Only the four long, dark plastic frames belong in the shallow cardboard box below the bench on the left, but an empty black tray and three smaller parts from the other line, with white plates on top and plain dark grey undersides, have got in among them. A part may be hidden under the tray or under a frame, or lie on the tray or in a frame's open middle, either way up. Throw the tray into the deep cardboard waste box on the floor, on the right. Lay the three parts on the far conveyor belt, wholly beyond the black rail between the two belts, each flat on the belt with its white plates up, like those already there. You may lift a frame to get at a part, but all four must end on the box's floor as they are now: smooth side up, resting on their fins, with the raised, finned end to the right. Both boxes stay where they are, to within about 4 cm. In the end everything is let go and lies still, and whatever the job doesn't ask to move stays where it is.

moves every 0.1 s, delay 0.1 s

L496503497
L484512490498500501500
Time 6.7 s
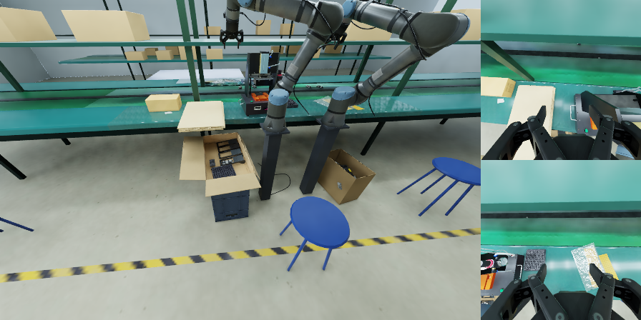C540 R662531604491589545599502516087 L485528573490588547598500520087

L467525477497499502500
L451539462495499503500
L441551446494498503500
L436561430492499503500
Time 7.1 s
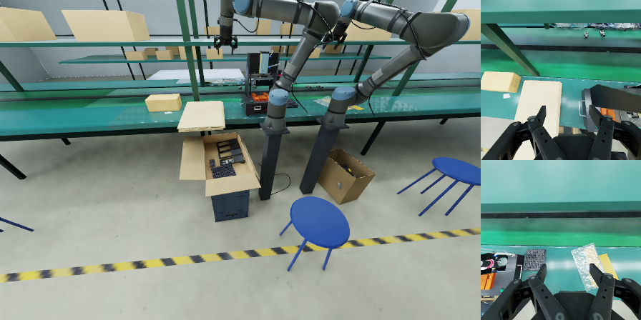C540 R662531604491589545599502516087 L472538563487589543598504521087

L438571414491498502500
L445578399490499502500
L457584388490499500500
L473586381490500499500
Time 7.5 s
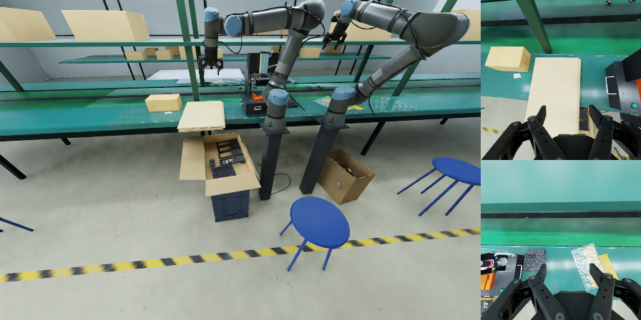C540 R662531604491589545599502516087 L450564530484593532597509522087

L491587379491500498500
L509586381492500497500
L525583389494501496500
L539578400495501495500
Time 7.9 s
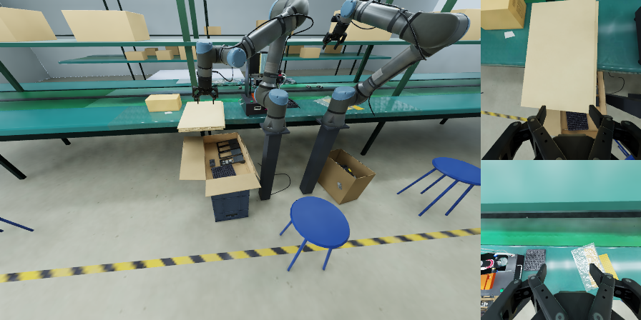C540 R662531604491589545599502516087 L448596487487597521597509521087

L550571414496501495500
L555562429497501495500
L555554444499501496500
L551544458500501497500
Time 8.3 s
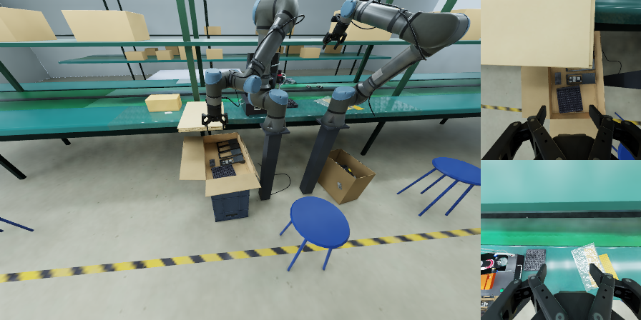C540 R662531604491589545599502516087 L466622456493598517598504519087

L544535471500501497500
L533525481
L520515490
L509506496
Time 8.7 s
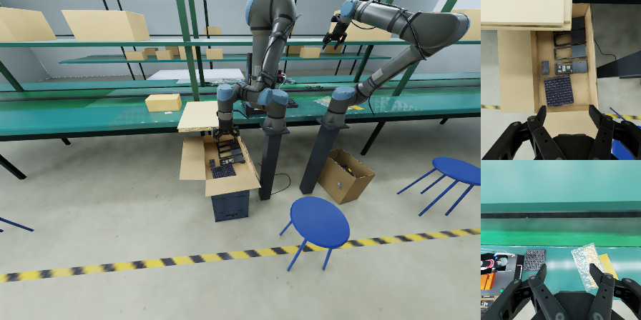C540 R662531604491589545599502516087 L481634445497599517598500518087

L502501499
hold
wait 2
L500503498501500500500
L499513496503501502500
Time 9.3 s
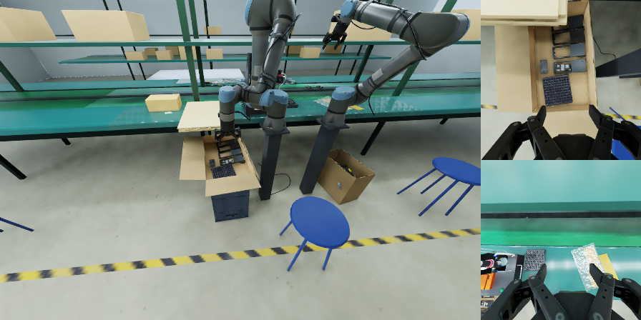C540 R662531604491589545599502516087 L482635445497599517598500518087

L499528494505501504500
L499541493507500507500
L500551493509500510500
L501557495509500513500
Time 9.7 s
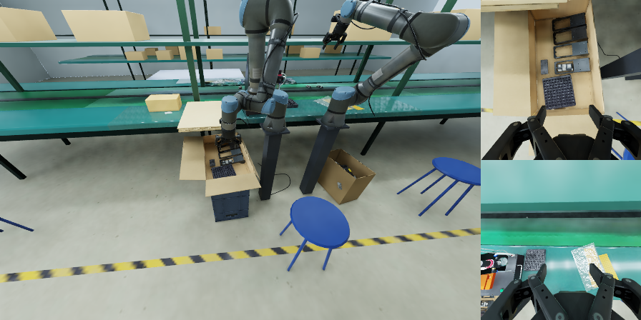C540 R662531604491589545599502516087 L482645442491597523598505517087

L503560499509499515500
L504558503508498516500
L504553507507498517500
L503546511505498517500
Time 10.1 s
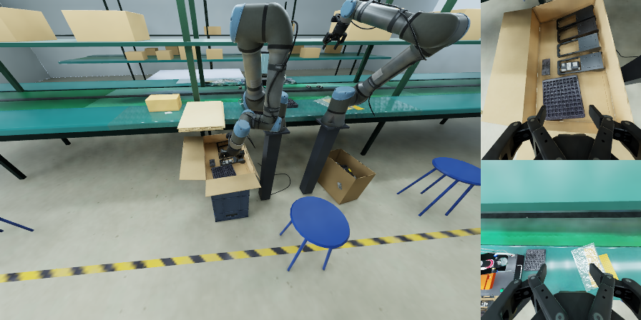C540 R662531604491589545599502516087 L483667442472590533595522520087

L502538513504497517500
L500530513502496515500
L499522512501496513500
L498514510500497510500
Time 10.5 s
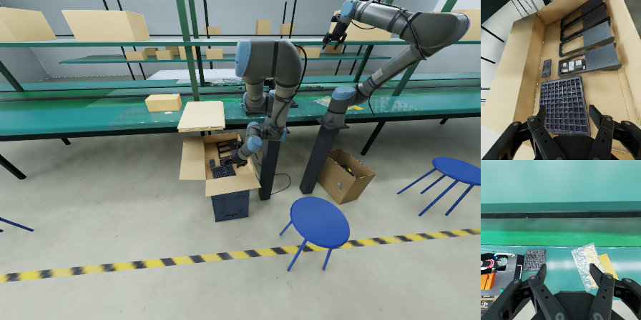C540 R662531604491589545599502516087 L483680446453581535588540525087

L499508506500498507500
L499503503500499503500
hold
hold
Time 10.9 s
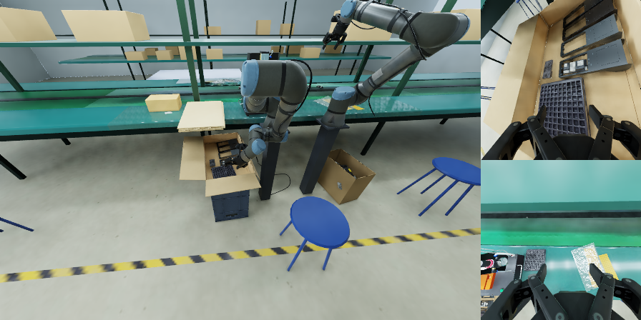C540 R662531604491589545599502516087 L483683448446577534584547527087

hold
hold
L504503502500500500466
L507507502500500500466
L510510503500500500468
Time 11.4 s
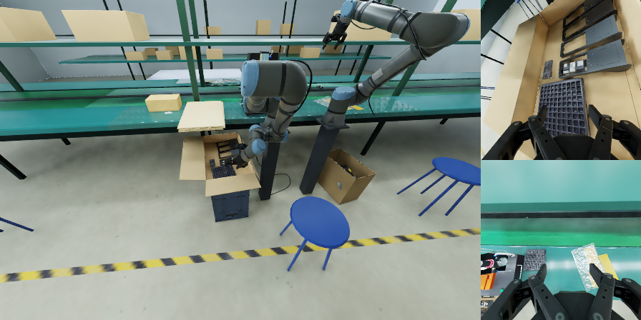C540 R662531604491589545599502516087 L483684448446577534584547527077

L510511502500500500484
L508513501
L505515501500500502500
L502514500500501503500
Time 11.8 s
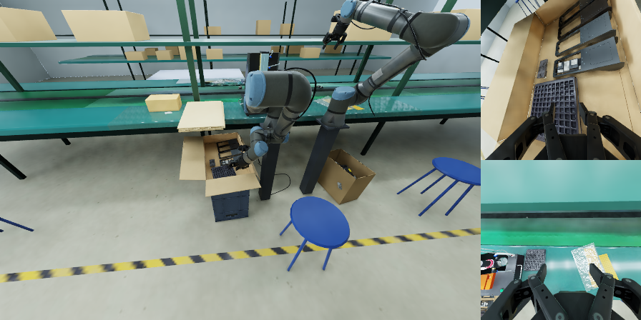C540 R662531604491589545599502516087 L487688449446577534584547527053

L502512500500501505500
L501508499500501504494
L500507499499500504494
L496503498499500502495
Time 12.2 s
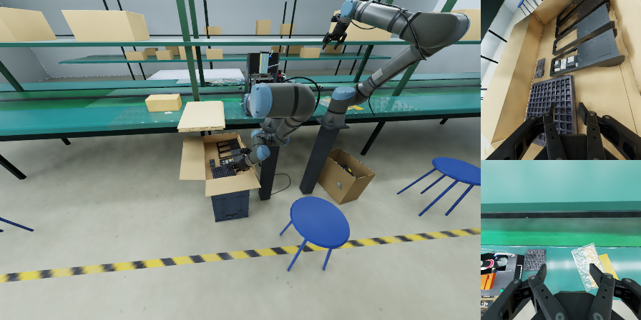C540 R662531604491589545599502516087 L487692449443574534582551525049

L494502498
L494500498
L495500498
L495496497499500502500
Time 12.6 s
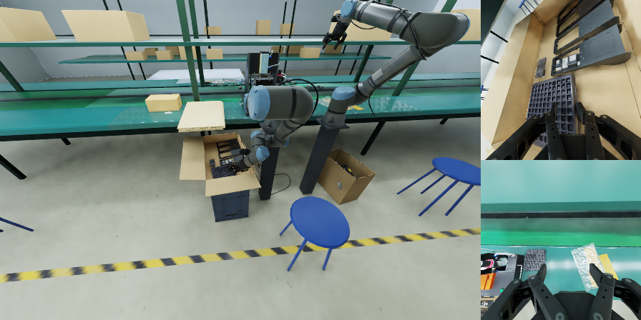C540 R662531604491589545599502516087 L485693449442574534581553525047

L495493497499500504500
L495488497498500508500
L495485497497500509500
L494484497497500511500
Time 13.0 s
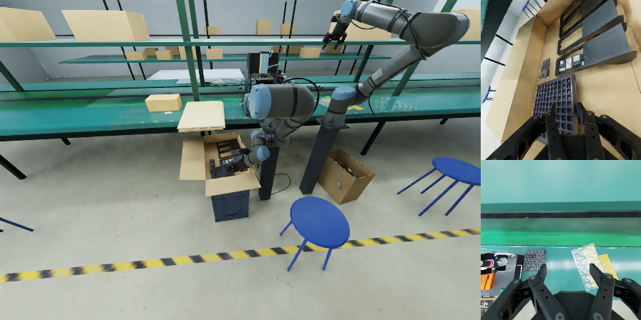C540 R662531604491589545599502516087 L483690448437570533578558524047

L494484498497500511500
L495486497498500511500
L494486497498501511495
L492487496498501511495
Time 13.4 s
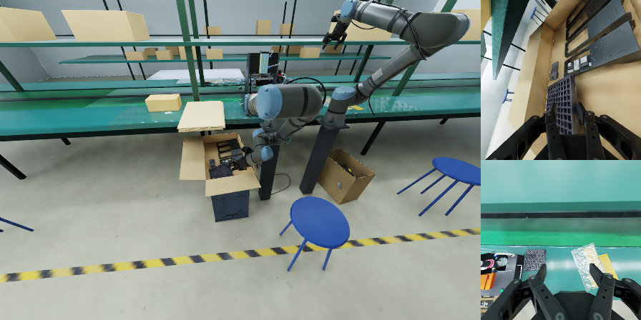C540 R662531604491589545599502516087 L481684448428562531569569522047

L493489496497501509495
L492490496497501509500
L491489495497501511500
L492491495498501510500
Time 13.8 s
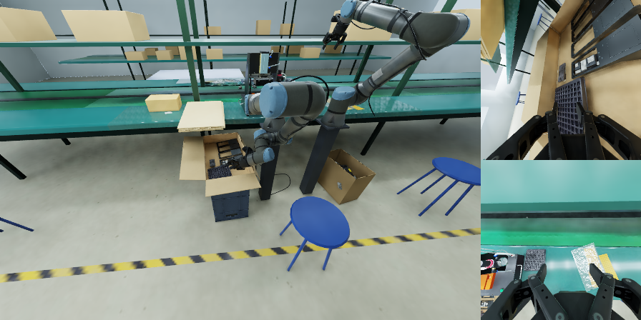C540 R662531604491589545599502516087 L478680447421553531560578519042

L492491495498501508494
L491491495498501507494
L491492496498501507494
L491499496499500504495
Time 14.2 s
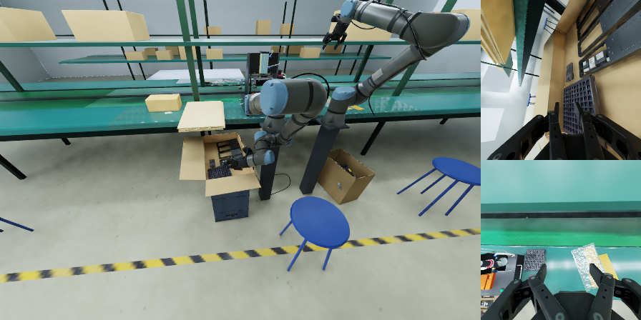C540 R662531604491589545599502516087 L475677445416545531551584516036

L490506496500500501495
L491507497
L496503499500500500468
L500500500500500500468
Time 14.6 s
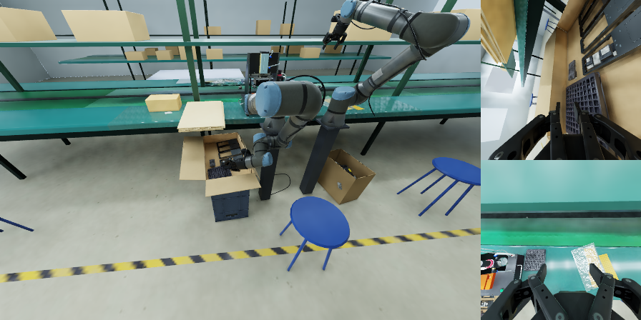C540 R662531604491589545599502516087 L472678444415543531549586516030

L501499500500500500470
L501500499500500500487
hold
hold
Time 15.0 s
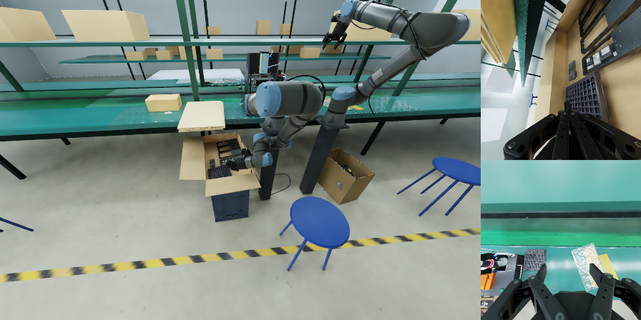C540 R662531604491589545599502516087 L472678444415543531549586516000

L503495499
L505489500
L506485500
L504490500
L504490498499500502500
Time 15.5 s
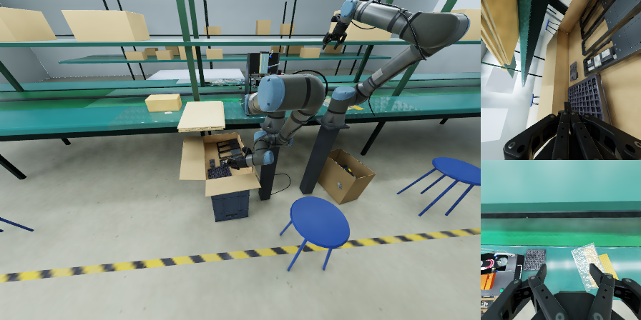C540 R662531604491589545599502516087 L473674444415543531549586516000

L504488497499500503500
L504484496498500504500
L503484496499500504500
L504484496498500505500
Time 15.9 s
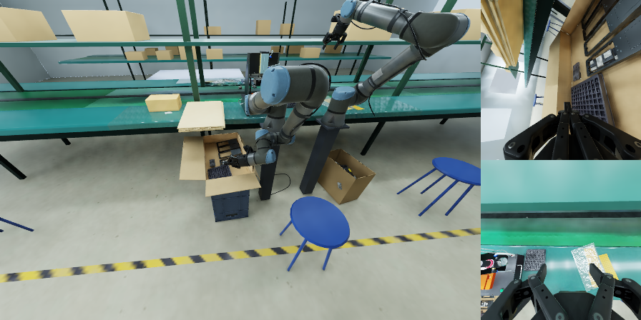C540 R662531604491589545599502516087 L475670443414540530546588514000

L504486496499500505500
L503486496498500504500
L502485495499500504500
L503484493498499505500
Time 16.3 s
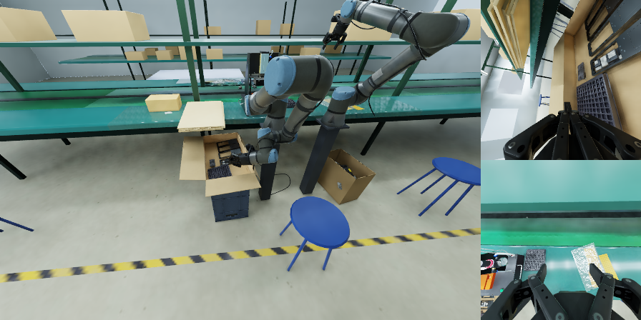C540 R662531604491589545599502516087 L476664442412536530541590513000

L503485493499499505500
L503485493498500505500
L502488494498500504500
L501493496
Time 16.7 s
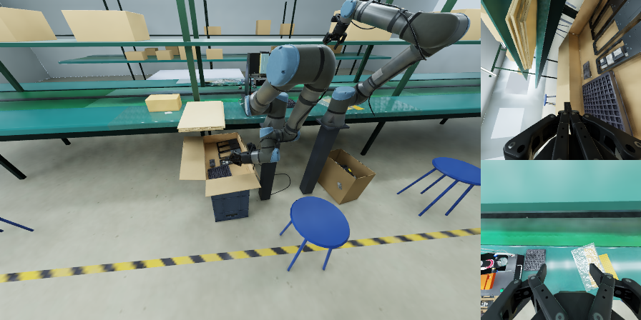C540 R662531604491589545599502516087 L477659440409531529535593511000

L500498498
hold
hold
L500502502501501499500
L501507505502502496500
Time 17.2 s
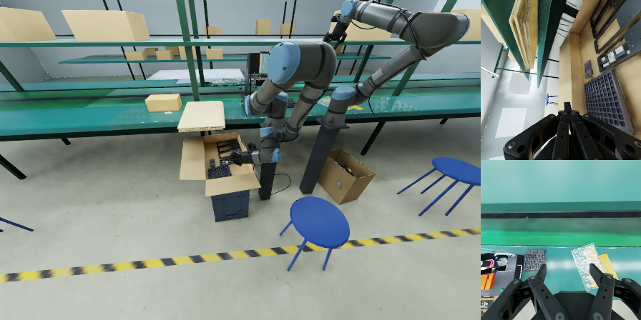C540 R662531604491589545599502516087 L477658439409530528534593511000

L501515510503503493500
L502522514504503489500
L503527517504503487500
L505530518504502484500
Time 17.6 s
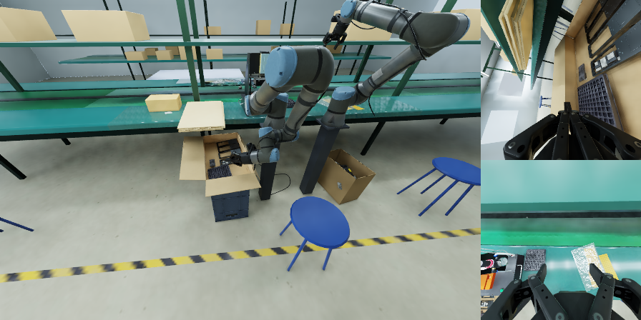C540 R662531604491589545599502516087 L478663443413538532544589513000

L506531517504501483500
L507530515504499482500
L508527512503498482500
L508524509502497484500
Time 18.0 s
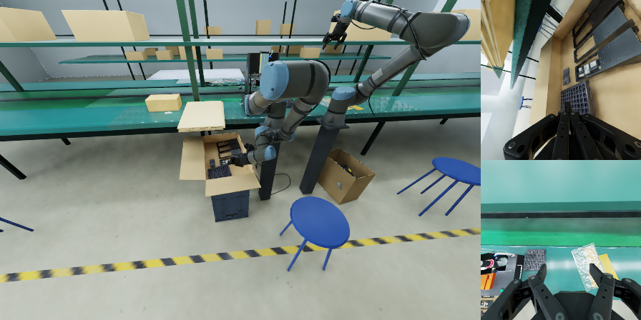C540 R662531604491589545599502516087 L480674448423554535562577516000

L507519507501497486500
L506514504501497490500
L504508503501498493500
L502504502
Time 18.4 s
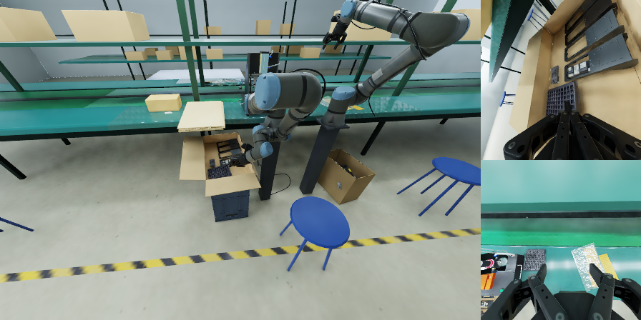C540 R662531604491589545599502516087 L483681450432566533573565520000

L500502502
hold
hold
hold
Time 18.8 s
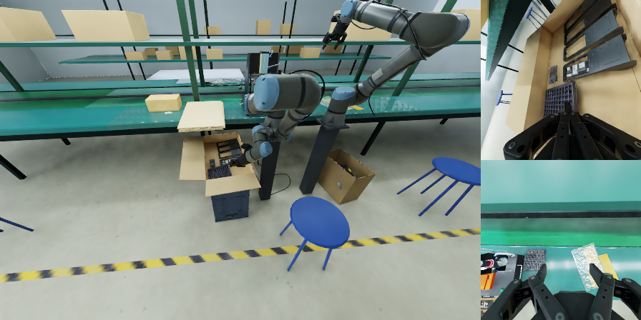C540 R662531604491589545599502516087 L483681450433567533574564521000

hold
L500502500500500500540
L500504500500500500540
L500506500500500500540
L500506500500500500530
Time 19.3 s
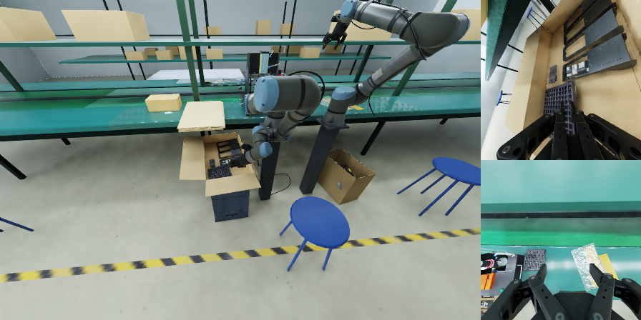C540 R662531604491589545599502516087 L483682450433567533574564521021

L500506500500500500517
L500505500500500500505
L497509499500500501500
L495512499
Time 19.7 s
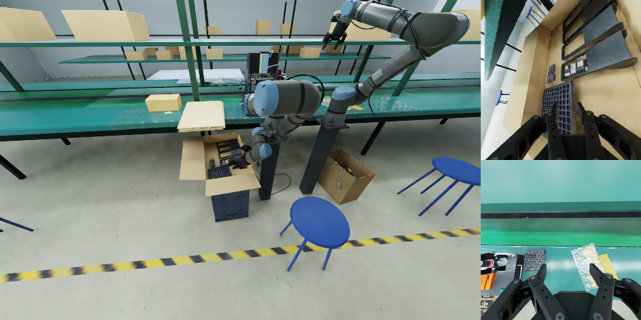C540 R662531604491589545599502516087 L483685450433567533574564521044

L494514499499500502500
L494512499499500502500
L492511498499500503500
L491509497
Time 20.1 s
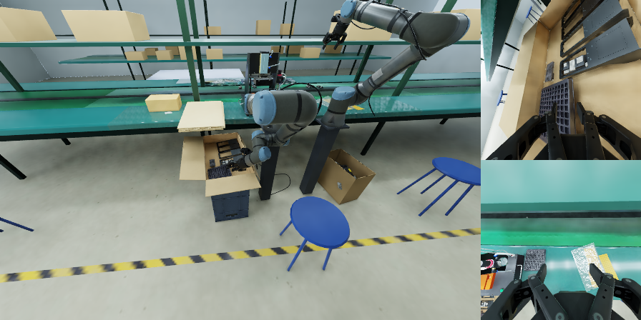C540 R662531604491589545599502516087 L481689450432566532573566520044

L491507497499500503500
L492504498
L493503498
L497500499500500500460
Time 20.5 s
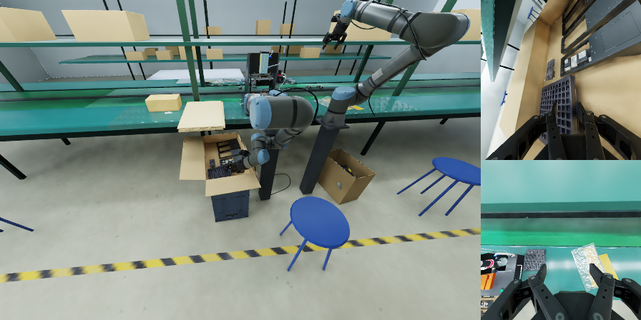C540 R662531604491589545599502516087 L478692449430564531571568519044

L501499500500500500460
L502498500500500500460
L501499499500500500473
L500493499500500504479
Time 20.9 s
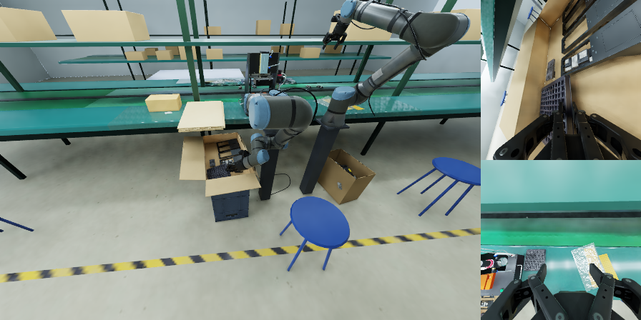C540 R662531604491589545599502516087 L477692449430564532571568519021

L501487499499501508479
L501488499499500507479
L500489499498501507481
L498487499498500508483
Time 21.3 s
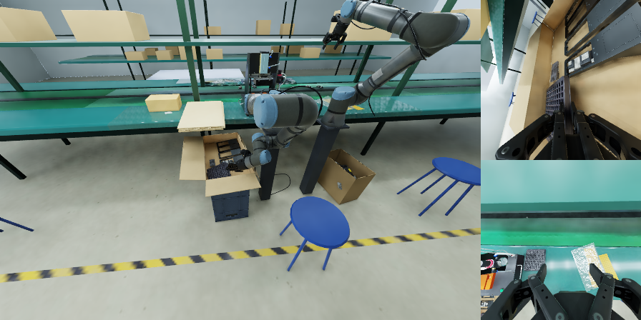C540 R662531604491589545599502516087 L477688449425559532565573518016

L499488499498501507483
L498488498499500507484
L498487498498501509490
L498488498498500508490
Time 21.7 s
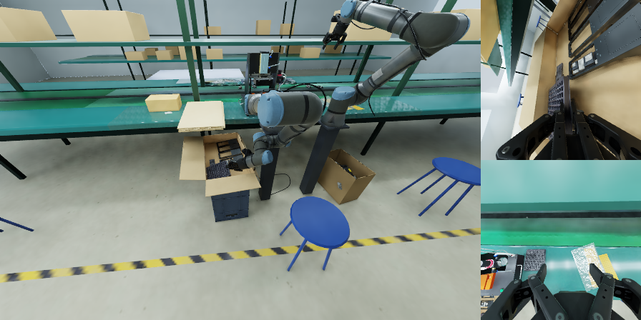C540 R662531604491589545599502516087 L477684449421552531558580516015

L497488497498500507490
L495487498499500507490
L496488497499501507490
L500488497499500504490
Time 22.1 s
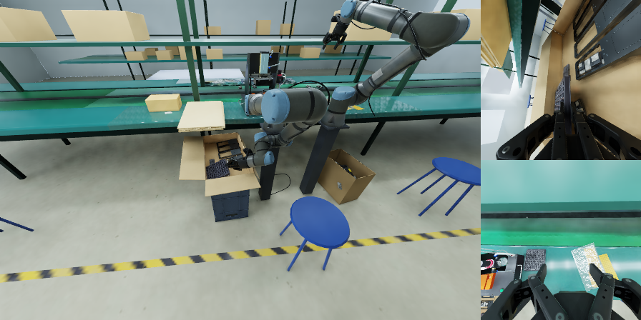C540 R662531604491589545599502516087 L475680448416544531550585514015

L504487497
L505483498
L505485499
L504485498499500501490
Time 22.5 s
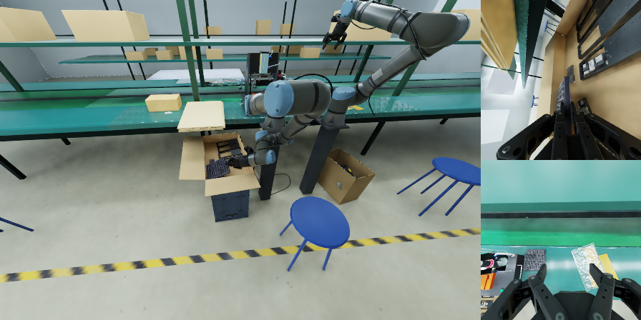C540 R662531604491589545599502516087 L476675448415543531548587514014

L503485497499500503490
L503483496498500504490
L503483496499500505490
L503484496499500504490
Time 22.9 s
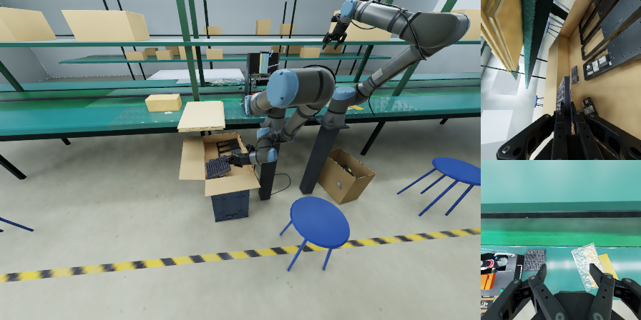C540 R662531604491589545599502516087 L478669447414540530545588513014

L502490497
L501496497
hold
hold
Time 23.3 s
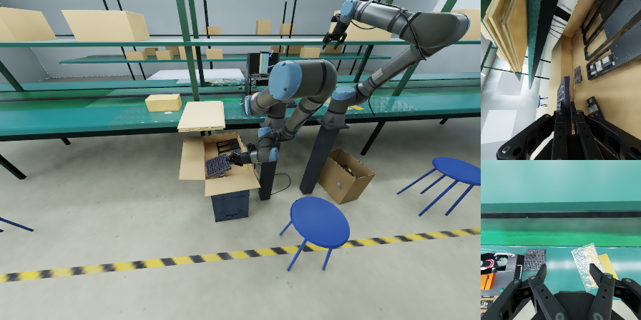C540 R662531604491589545599502516087 L478666446412538530543590512014

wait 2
L503499498498500500490
L512498495495503499490
L525496491490506497490
L538493487486510495490
L550490486482513493490
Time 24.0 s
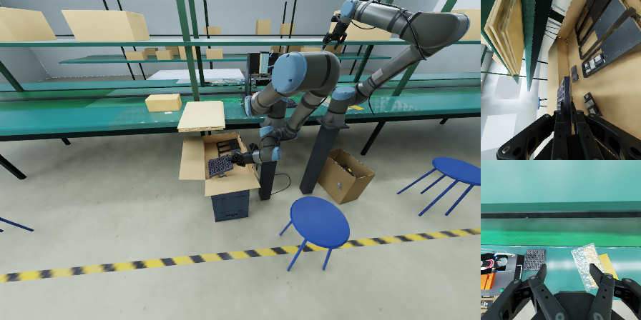C540 R662531604491589545599502516087 L484665444415542531545589503014

L560487488481516492490
L568483493480518492490
L573479499482519492490
L575476507483521492490
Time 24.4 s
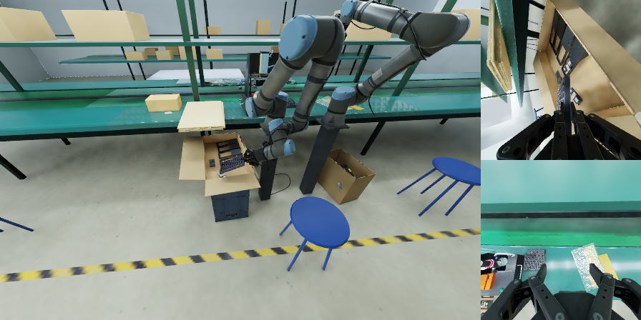C540 R662531604491589545599502516087 L506660440427558536551581472014

L573475514486521492490
L567474519488520494490
L559474521492518495490
L548477521494516496490
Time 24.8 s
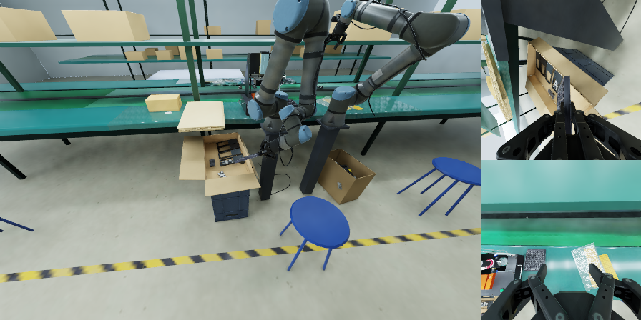C540 R662531604491589545599502516087 L532651445443571541547570445015

L536482519496512496490
L521489512498508498490
L509495506500503499490
L502499501
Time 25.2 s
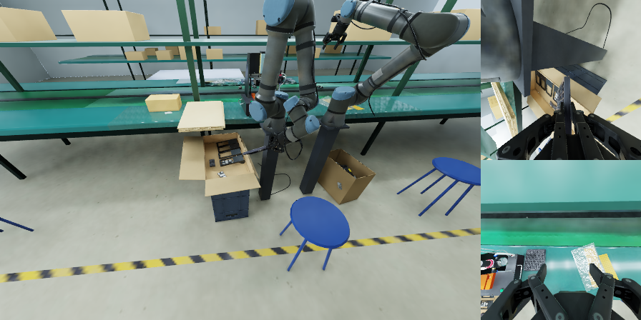C540 R662531604491589545599502516087 L544644451452575546541565436015

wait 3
L504501499
L516503493499502499490
L534506484497504497490
L554509475496505495490
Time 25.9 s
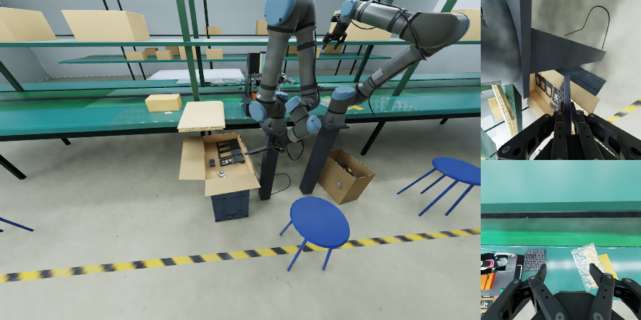C540 R662531604491589545599502516087 L548645450453576546540564435015

L572513469496506493490
L590517465497508492490
L606522464497509490490
L620525466498510489490
